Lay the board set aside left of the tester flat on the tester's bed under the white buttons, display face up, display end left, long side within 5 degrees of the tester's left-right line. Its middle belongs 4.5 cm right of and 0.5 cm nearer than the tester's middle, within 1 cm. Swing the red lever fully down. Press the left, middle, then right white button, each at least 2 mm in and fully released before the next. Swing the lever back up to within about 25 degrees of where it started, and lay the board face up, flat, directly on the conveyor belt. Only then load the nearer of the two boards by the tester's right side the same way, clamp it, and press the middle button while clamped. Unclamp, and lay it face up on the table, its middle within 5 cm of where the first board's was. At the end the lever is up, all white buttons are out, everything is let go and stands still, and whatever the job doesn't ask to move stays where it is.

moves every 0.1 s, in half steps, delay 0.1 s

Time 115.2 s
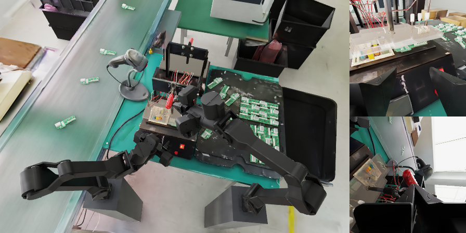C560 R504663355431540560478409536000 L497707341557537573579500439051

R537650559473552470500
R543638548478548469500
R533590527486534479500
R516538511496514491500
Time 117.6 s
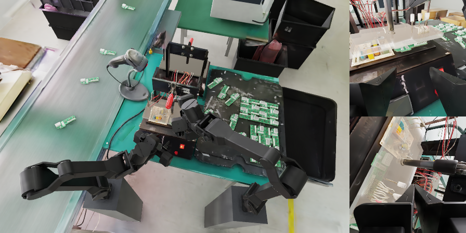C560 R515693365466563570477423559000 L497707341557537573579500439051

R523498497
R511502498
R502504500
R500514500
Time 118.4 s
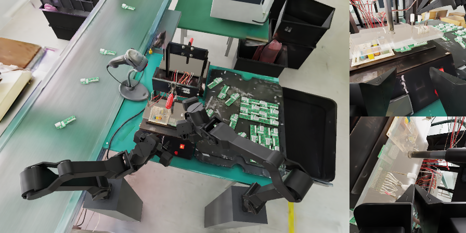C560 R518696365466562571478421558000 L497707341557537573579500439051

R502508498
R502506500
R502508500
R500484498
R502464498
R508470500
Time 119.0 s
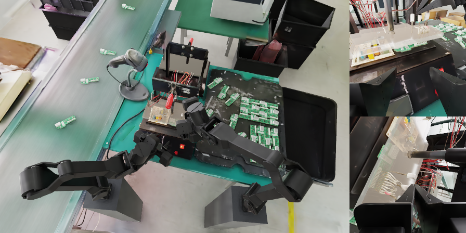C560 R518695365467563570477423559000 L497707341557537573579500439051

R515486499
R519498498
R519500496
R515498497
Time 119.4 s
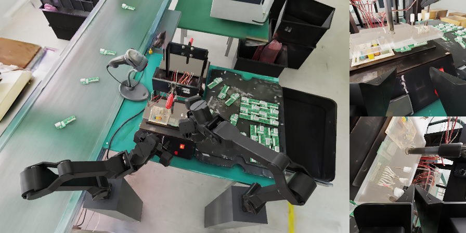C560 R521693364466563570478422559000 L497707341557537573579500439051

R513498498
R509496498
R504502499
R502506500
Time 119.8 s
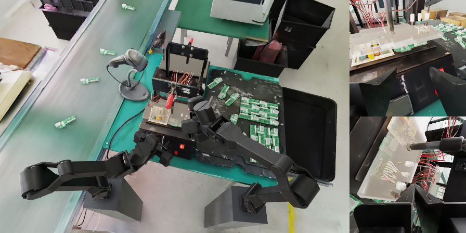C560 R523693363466563570478422559000 L497707341557537573579500439051

R502508500
R500508500
R500508502
R500510500
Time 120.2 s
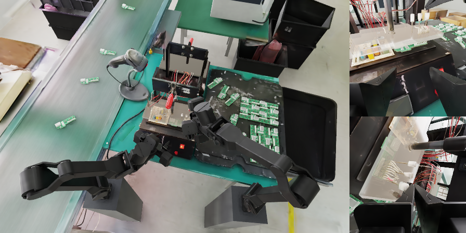C560 R523695363466563570478422559000 L497707341557537573579500439051

R500510500
R500508502
R500508502
R500510500
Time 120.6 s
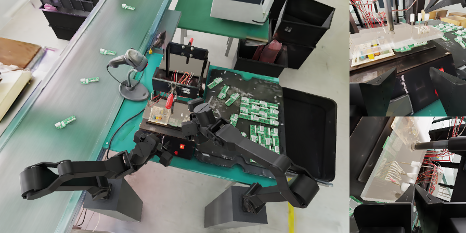C560 R523696363466563570478422559000 L497707341557537573579500439051

R500510500
R500510500
R502508500
R502508500
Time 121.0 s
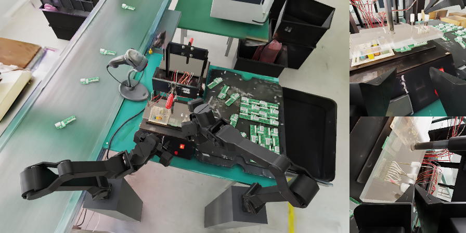C560 R523696364466561571479421558000 L497707341557537573579500439051

R500506500
R500506500
R500506500
R500506498
R502506498
R502508498
R502506500
R502506500
R500506500
R500508498
R500506498
R502506500
R502508500
R500508498
R502506498
R500506498
R502506500
R500506500
R502506500
R500508498
R500488498
R502468498
R484444489503490505514
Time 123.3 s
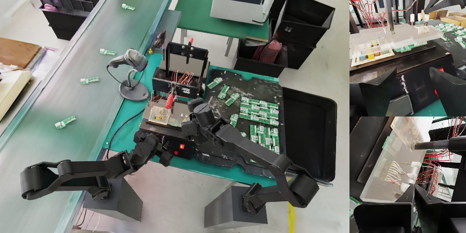C560 R523696363466563570478422559000 L497707341557537573579500439051

R466422479511480515512
R457416473513472519522
R458418473513472519508
R460418474514474519518
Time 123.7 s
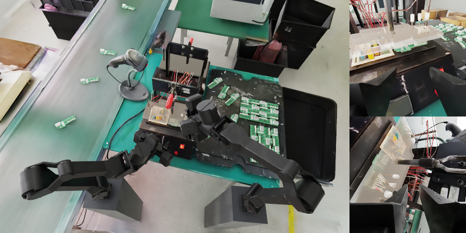C560 R515680359448554567478416550025 L497707341557537573579500439051

R460418474515474517511
R458418473515474517518
R459416471514472519511
R475448483508484512507
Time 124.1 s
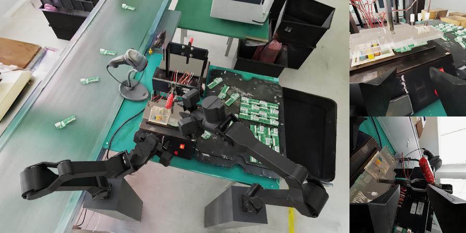C560 R506664353431540560480409538049 L497707341557537573579500439051

R493482494504494503500
hold
hold
hold
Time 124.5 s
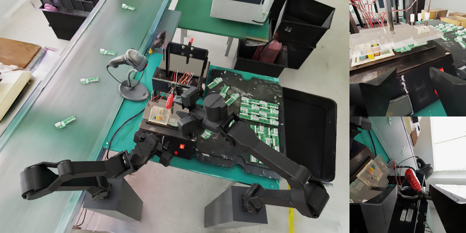C560 R505661353429538559481409536048 L497707341557537573579500439051

R500496500
R491504506
R483508515
R478510518
R478512516
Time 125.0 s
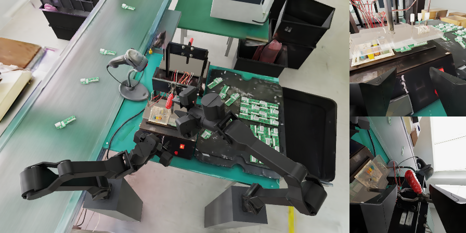C560 R503662354429538559481409536048 L497707341557537573579500439051

R480512516
R480510516
R480508518
R480508518
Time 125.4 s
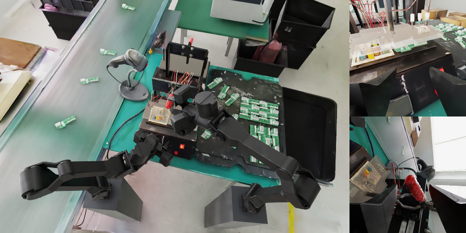C560 R499665358429538559481409536048 L497707341557537573579500439051

R483508513
R492490500490506510489
R498474491478510518489
R500466490473514523500
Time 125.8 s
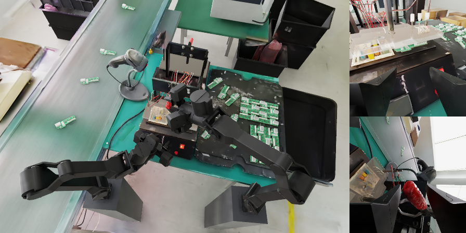C560 R496665359428538559484410540036 L497707341557537573579500439051

R501460494473514523500
R501462496473514523494
R502456498473514525494
R504460503473514523500
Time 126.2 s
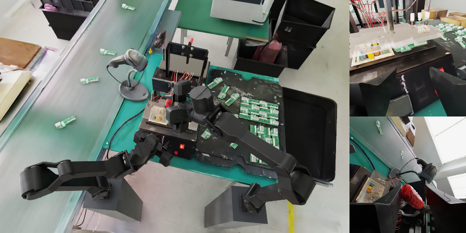C560 R495658357428539557504420560031 L497707341557537573579500439051

R506460509475516523500
R505460513475516523494
R507462518475516523494
R508466520473514523500
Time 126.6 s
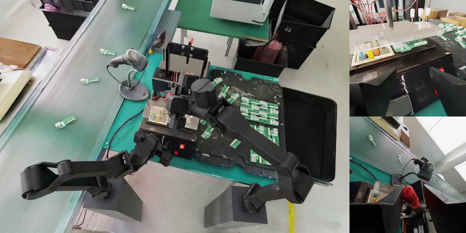C560 R496651358427538557520433571027 L497707341557537573579500439051

R509468524473516523500
R509470526473516523500
R511474529473516521500
R512476533473516521500
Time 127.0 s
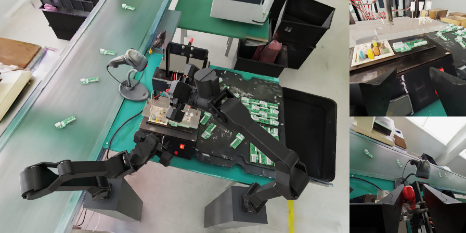C560 R497643362427538557539454580028 L497707341557537573579500439051

R511478535473516523500
R509484535475516522505
R510488533478514520505
R509494526483510513500
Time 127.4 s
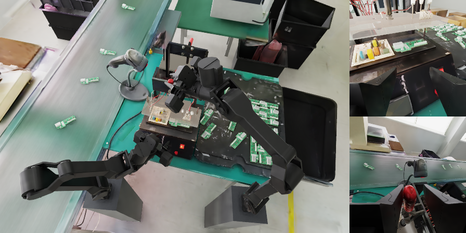C560 R498639367427537558551473582032 L497707341557537573579500439051

R509496526483510513500
R510496531478512516500
R509500528483512513500
R509504528481512513500
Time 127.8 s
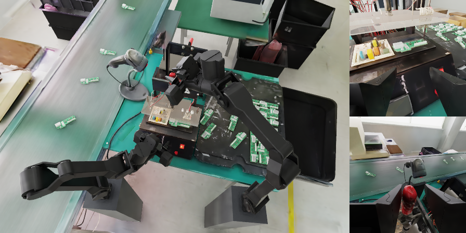C560 R499637372427536558558490581034 L497707341557537573579500439051

R510504531481512514500
R509506528483510513500
R509506528481510514500
R508510530479512514500
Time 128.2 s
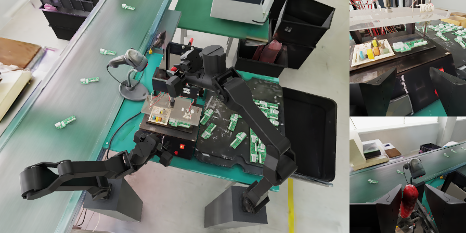C560 R500637377427536558564506577034 L497707341557537573579500439051

R509510528481510513500
R509514526481510513500
R509518528479512514500
R507516526481512513500
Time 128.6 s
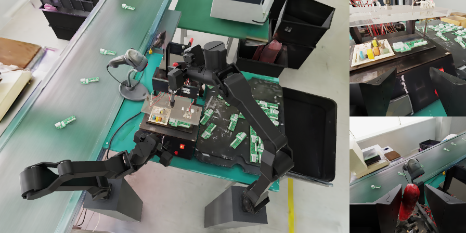C560 R502638382427536558568523570034 L497707341557537573579500439051

R505520526481510513505
R507522526479510514505
R507522524481510513500
R504522521481510514500
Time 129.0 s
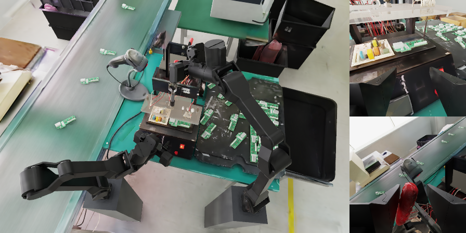C560 R503640387428536559569540561040 L497707341557537573579500439051

R505528524479510514500
R504524519481510513500
R504516511491506506500
R501510504
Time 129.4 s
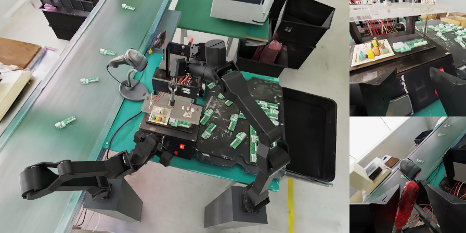C560 R503643390428536559568550553039 L497707341557537573579500439051

R504498489506496491511
R511486476516492483511
R530472463511494486506
R548454455505498497500
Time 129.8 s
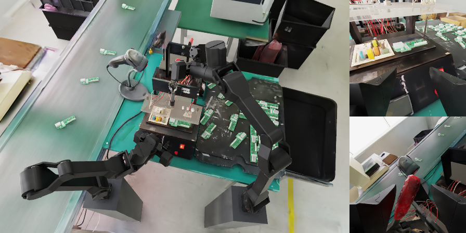C560 R506641386429538559570541558051 L497707341557537573579500439051

R536472473
R512492490
R498504500
hold
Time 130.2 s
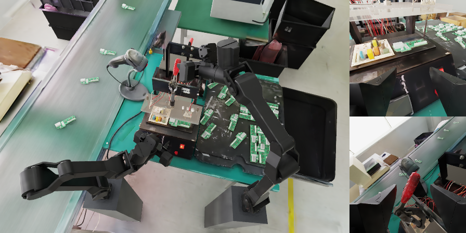C560 R511637382429537559570542558051 L497707341557537573579500439051

hold
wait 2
L505498505
L519492516
L539488528502498500500
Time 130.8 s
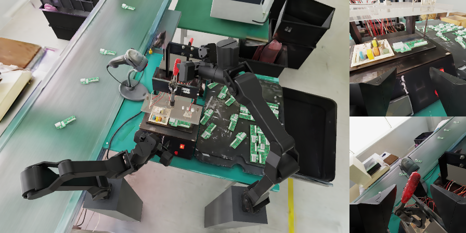C560 R511637382429537559570542558051 L498707342557537573579500439051

L557486542504498499500
L567492550504498499500
L570502557504496501500
L570512557
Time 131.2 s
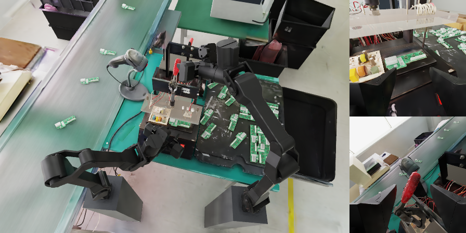C560 R511637382429537559570542558051 L509706350556536575580500440051

L561520551504498501500
L547520542
L529514526502498498500
L512506511
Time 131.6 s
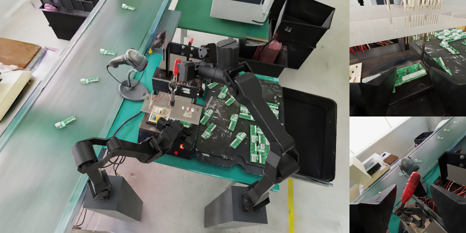C560 R511637382429537559570542558051 L521710360554534576581502441051

L504504501
hold
hold
hold
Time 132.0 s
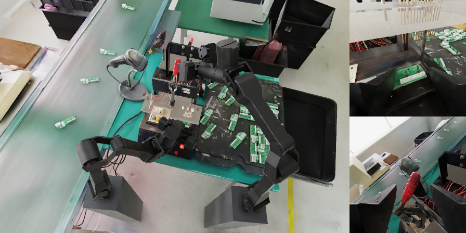C560 R511637382429537559570542558051 L521711360554534577581502442051

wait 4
L502500502
L501500504
L501500504
L502506502
L502506500
L500508500
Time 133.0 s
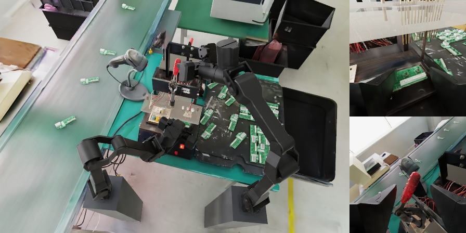C560 R511637382429537559570542558051 L522711361554534577581502442051

L500510500
L500510500
L500500500
L500500500500500500500
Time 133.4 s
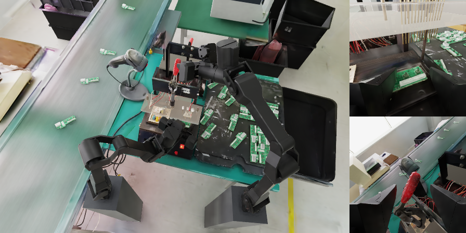C560 R511637382429537559570542558051 L522711361554533577582501442051

hold
L498504500
hold
L500504500
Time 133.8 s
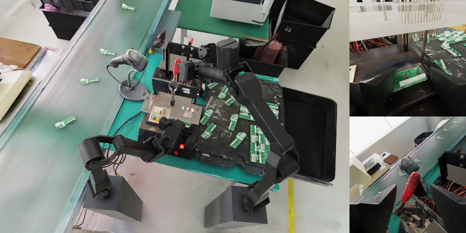C560 R511637382429537559570542558051 L522711361554533577581501442051

L500502498500500500494
L500500500500500500494
L500502498500500500488
L500500500500500500488
L500502498500500502488
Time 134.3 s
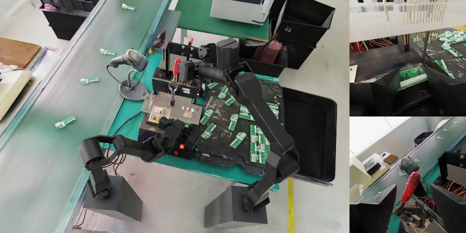C560 R511637382429537559570542558051 L521711362554532578582502443036

L500500500500500500491
L502500498500502500492
L500500500500500500494
L500500498500500500494
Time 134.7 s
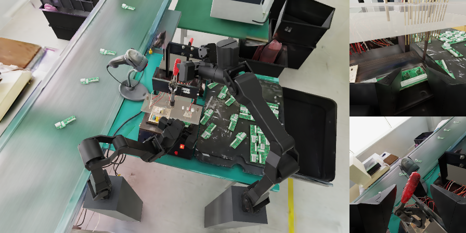C560 R511637382429537559570542558051 L522711362554533578582502443034

L500500498500500500504
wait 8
L498496498
L499492496
L497494485498502500500
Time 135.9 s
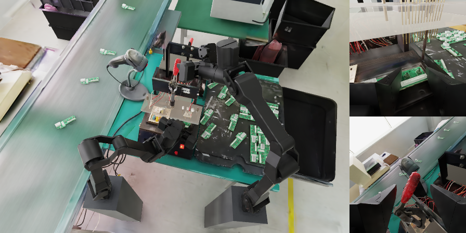C560 R511637382429537559570542558051 L522711361554533577582502442034

L495494476498504500500
L493492474498504498500
L493492474498504498500
L493492474498504498500
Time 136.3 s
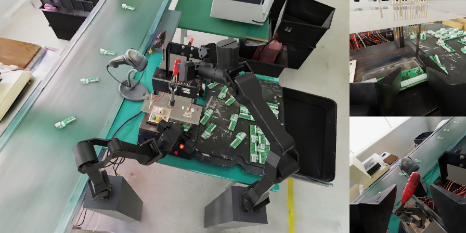C560 R511637382429537559570542558051 L520710355557535574579501439034

L493492476498504498500
L493492474498504498500
L493492474498504498500
L456468483500498498500
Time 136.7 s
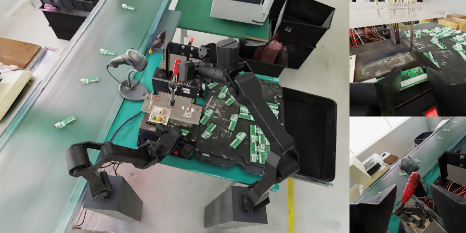C560 R511637382429537559570542558051 L519710350559536572577500436034

L420446490500490498500
L403438495498488498500
L404438493498488498500
L404436493498488498500
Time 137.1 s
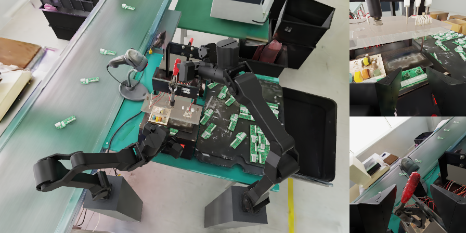C560 R511637382429537559570542558051 L505700347556536575580499440034

L404436493498486498500
L402438492498486498500
L402436492501484496500
L402436490502482498500
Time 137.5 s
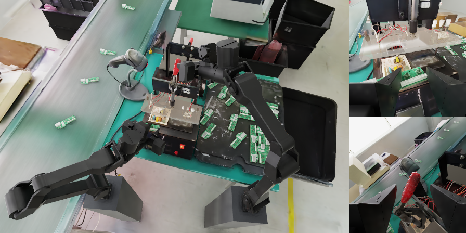C560 R511637382429537559570542558051 L483687346548537579586496449034

L402434490502480498500
L402434490504476501500
L402434490506472501500
L402436490506474501500
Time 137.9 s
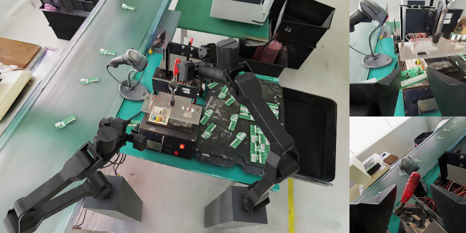C560 R511637382429537559570542558051 L464674344535536586593498463034

L400434490504478501500
L444460493502490500500
L483482494
L498496500
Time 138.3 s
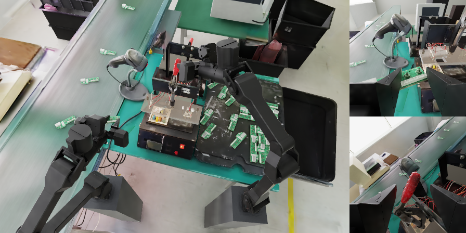C560 R511637382429537559570542558051 L452666342528533590596498471034

L498496502
L498494500
L498494500
L498496502
